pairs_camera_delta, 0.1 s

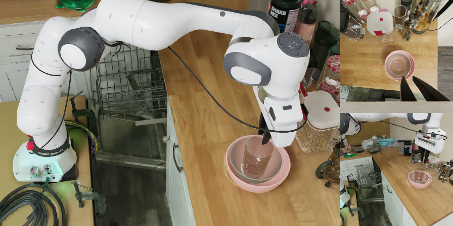R 255 64 1155, 0 58 81, 19 80 -57, 24. Camera 1436, 0 -66 -75

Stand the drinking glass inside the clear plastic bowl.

position x=-4 y=+1 z=+0 rotation rx=-0.2 ry=-0.2 rz=+1.5 grip=+1
